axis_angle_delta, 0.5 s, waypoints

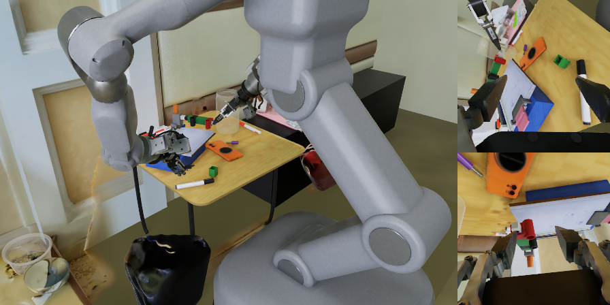R 376 -50 152, 62 25 -74, -38 92 -1, 55. L 268 175 140, 21 -88 -43, -57 24 -78, 88. Camera -568 827 713, 62 -62 -48, -70 -71 0

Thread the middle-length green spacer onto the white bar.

right position: -10.4 11.3 -8.6; rotation: -0.31 0.92 -0.25 23.1; gripper: 4.6
left position: 0.0 0.0 0.0; gripper: 8.8
